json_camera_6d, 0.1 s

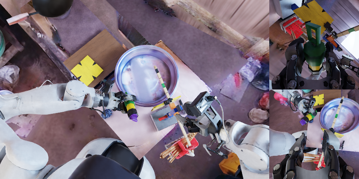R 158 76 727, -69 -31 66, 67 -62 42, 40. L -12 59 940, 91 14 39, 36 -73 -58, 44. Camera 1176, 0 -23 -97
{"right": {"position": [0.158, 0.076, 0.727], "rotation": [-0.278, -0.725, -0.631, 0.667, -0.618, 0.416], "gripper": 0.040}, "left": {"position": [-0.012, 0.059, 0.940], "rotation": [-0.201, -0.671, 0.713, 0.363, -0.727, -0.582], "gripper": 0.044}}

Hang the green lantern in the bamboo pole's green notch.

{"right": {"position": [0.162, 0.073, 0.726], "rotation": [-0.268, -0.722, -0.638, 0.671, -0.615, 0.414], "gripper": 0.040}, "left": {"position": [-0.014, 0.052, 0.939], "rotation": [-0.157, -0.772, 0.616, 0.356, -0.626, -0.694], "gripper": 0.000}}
